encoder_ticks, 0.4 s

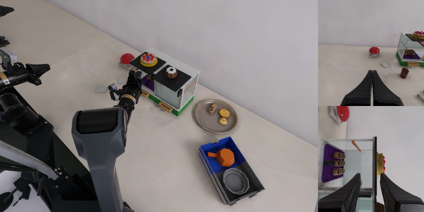R joints 38 118 -56 22 -56 -101, 420 29 188, 88 47 -4, 4 1 100, 34. L joints -5 7 -8 13 23 -14, 180 313 242, 97 4 -23, 4 -100 -1, 0. Camera 44 -403 698, 48 40 -78, 65 -76 0
2476,3393,1414,2295,1410,895,34,1997,2124,1953,2198,2305,1891,0

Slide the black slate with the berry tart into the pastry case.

2476,3396,1407,2302,1386,883,35,1997,2124,1953,2198,2305,1891,0
